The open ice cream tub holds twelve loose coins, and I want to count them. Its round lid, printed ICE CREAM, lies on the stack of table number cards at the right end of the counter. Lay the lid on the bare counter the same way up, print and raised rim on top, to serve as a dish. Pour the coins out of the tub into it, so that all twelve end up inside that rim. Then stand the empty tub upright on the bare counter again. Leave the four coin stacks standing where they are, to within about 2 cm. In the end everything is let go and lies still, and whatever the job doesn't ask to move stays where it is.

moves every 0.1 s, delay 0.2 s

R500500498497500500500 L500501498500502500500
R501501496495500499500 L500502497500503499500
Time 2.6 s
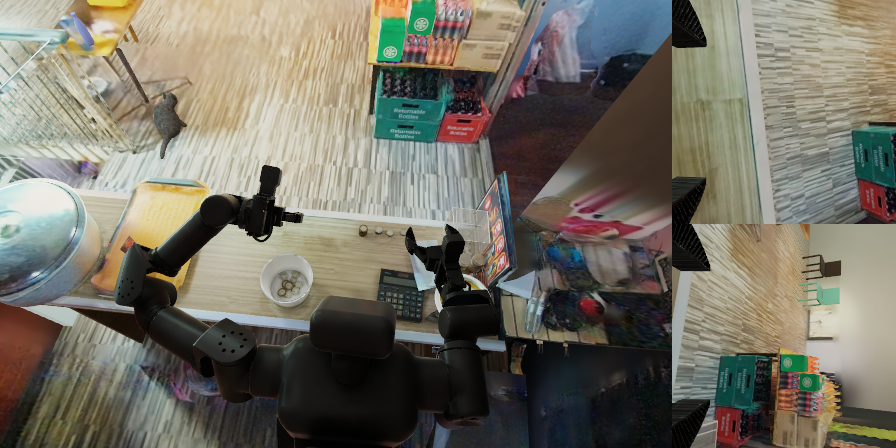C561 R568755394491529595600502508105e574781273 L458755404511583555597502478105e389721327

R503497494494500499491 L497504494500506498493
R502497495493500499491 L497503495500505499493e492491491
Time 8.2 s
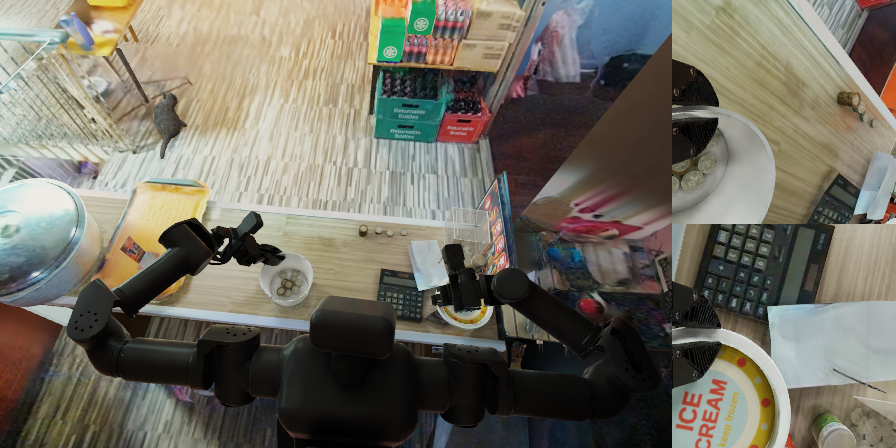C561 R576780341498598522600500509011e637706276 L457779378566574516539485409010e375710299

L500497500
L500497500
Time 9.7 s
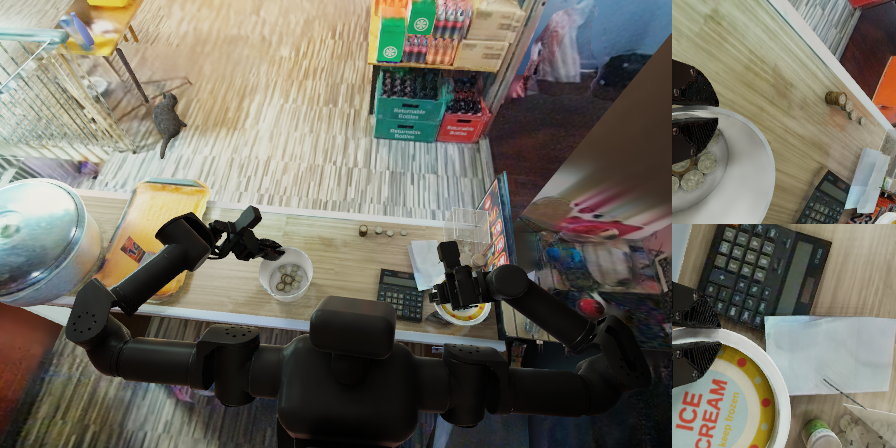C561 R571778342498597523599498517011e636715282 L457776381567573516536487408010e375711300

R462501502500488502490e487519536 L506495515504504500491
R462501502499487501490e488503538 L506495517504504500491
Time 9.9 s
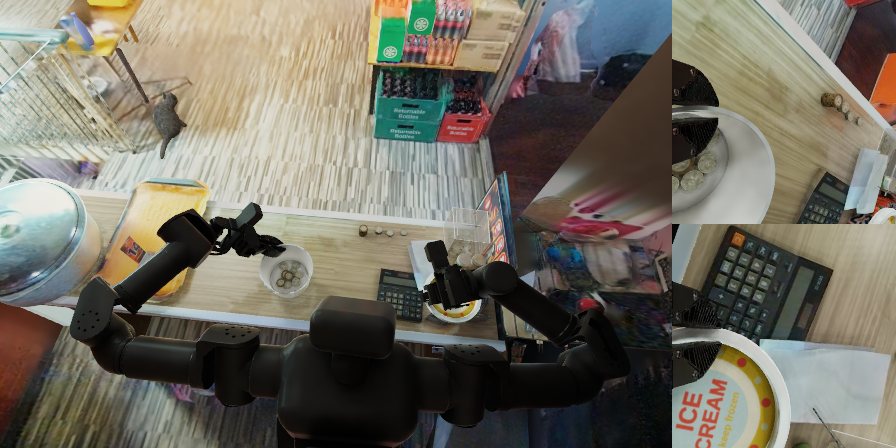C561 R563778343496597523597498525011e634723289 L458775383567573516533490406010e376713302

R463500503500487500490 L506495517504505499491
R478499502500492500490 L504497511502503499491
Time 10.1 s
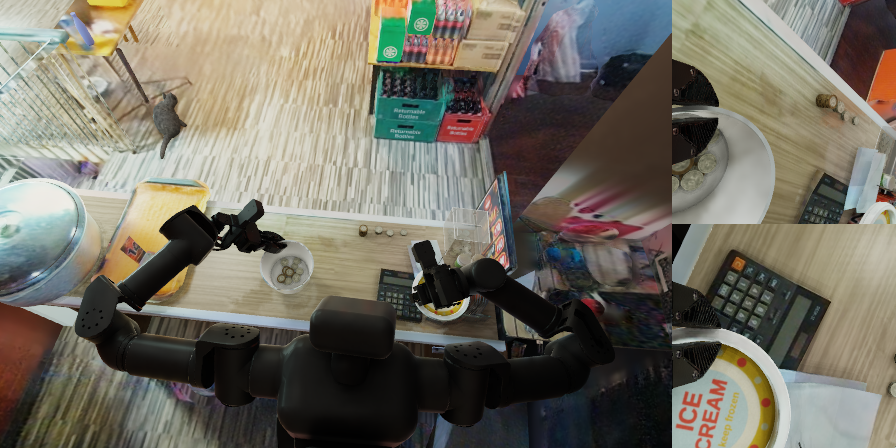C561 R554779343492597522593500536011e630726298 L459774388568572516529493405010e377716305

R477501501500492500490e490497524 L504498511502502500491
R470502502500489500490e484496533 L505498514503504500491
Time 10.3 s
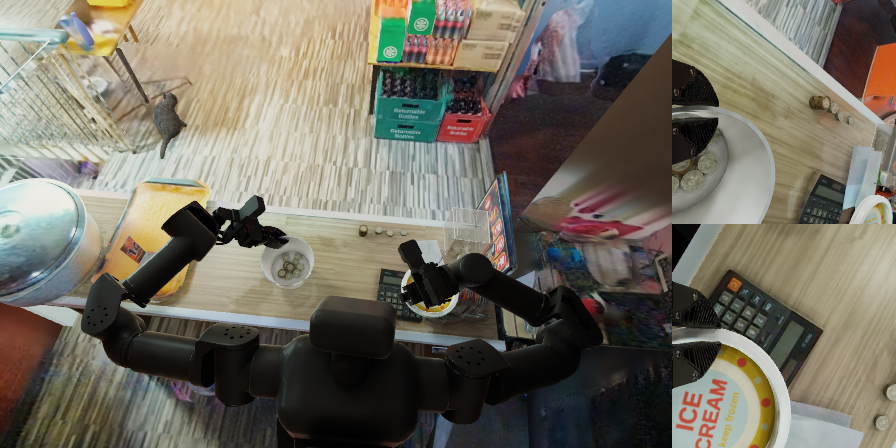C561 R550778343491597522592500540011e628726302 L460773389569571515528494404010e378718307

R463502501500487500490 L506497516504505500491
R478502502500492499490 L504499510502503500491
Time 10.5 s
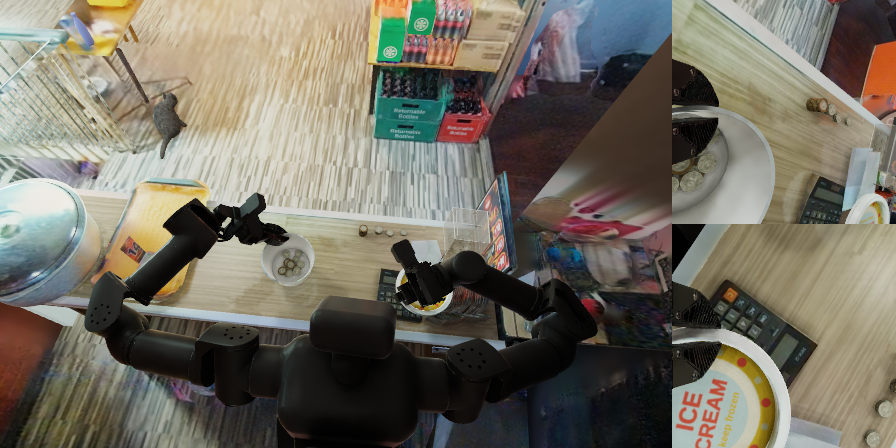C561 R542779344489597521587499549011e624726310 L461772393569571515524497403010e379720310

R478504501499492500490e486494523 L505498510502503500491
R471506503499490500490e480493529 L505498513503504500491
